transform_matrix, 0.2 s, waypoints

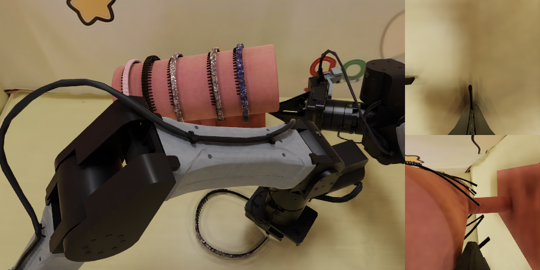R 363 -77 125, 28 94 -19, -7 -18 -98, 0. L 166 -72 13, -5 4 -100, -57 -82 -1, 2. Camera -45 27 591, 59 5 -80, 6 -100 -3
right matrix: 0.959 -0.067 0.276 0.363 -0.284 -0.175 0.943 -0.077 -0.015 -0.982 -0.187 0.125; gripper: 0.000
left matrix: 0.822 -0.568 -0.045 0.166 -0.566 -0.823 0.043 -0.072 -0.062 -0.009 -0.998 0.013; gripper: 0.002

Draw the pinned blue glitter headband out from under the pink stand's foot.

right matrix: 0.959 -0.067 0.276 0.363 -0.284 -0.175 0.943 -0.077 -0.015 -0.982 -0.187 0.126
left matrix: 0.905 -0.426 -0.006 0.183 -0.426 -0.905 0.005 -0.082 -0.008 -0.002 -1.000 0.015; gripper: 0.000
